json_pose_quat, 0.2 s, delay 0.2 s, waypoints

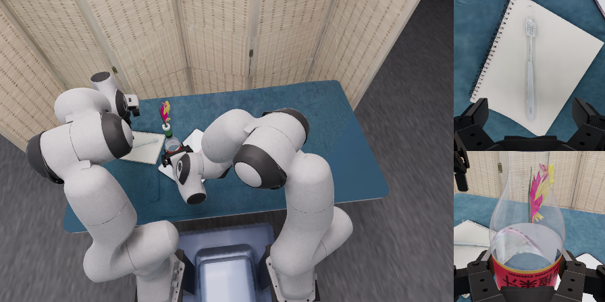R 463 201 150, 87 35 -33, 37 -93 0, 57. L 577 408 142, 0 0 -100, -97 -26 0, 85. Camera -166 -17 1122, 52 -1 -85, -5 -100 -2
{"right": {"position": [0.463, 0.201, 0.150], "rotation": [0.110, -0.802, -0.155, -0.566], "gripper": 0.057}, "left": {"position": [0.577, 0.408, 0.142], "rotation": [0.003, -0.793, 0.610, 0.000], "gripper": 0.085}}

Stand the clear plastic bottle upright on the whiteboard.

{"right": {"position": [0.464, 0.208, 0.138], "rotation": [0.108, -0.804, -0.155, -0.564], "gripper": 0.030}, "left": {"position": [0.576, 0.408, 0.142], "rotation": [0.000, -0.796, 0.605, -0.001]}}
